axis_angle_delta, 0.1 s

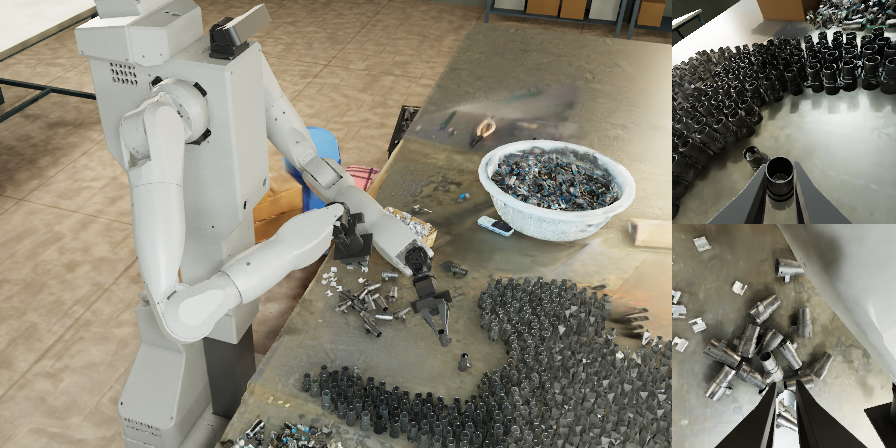R 446 0 144, 24 39 -89, 94 13 31, 14. L 688 -118 82, 51 -78 -35, -85 -41 -33, 19. Camera 899 -1446 1310, -29 77 -56, 94 35 0

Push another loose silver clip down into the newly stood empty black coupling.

right position: 0.4 -3.2 -0.3; rotation: 0.66 -0.07 -0.75 11.3; gripper: 1.0
left position: 0.8 -3.4 -1.2; rotation: -0.70 0.72 0.07 8.6; gripper: 1.6
